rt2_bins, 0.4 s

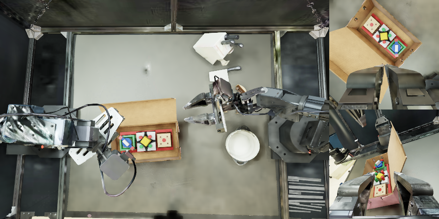R 61 -45 201, -17 95 -26, 93 6 -37, 35. L -7 162 269, -6 -19 -98, -73 68 -9, 0. Camera 4 4 860, 10 3 -99, 2 -100 -3

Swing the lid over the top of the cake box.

0 151 132 128 131 148 131 115 167 106 128 121 140 165 255
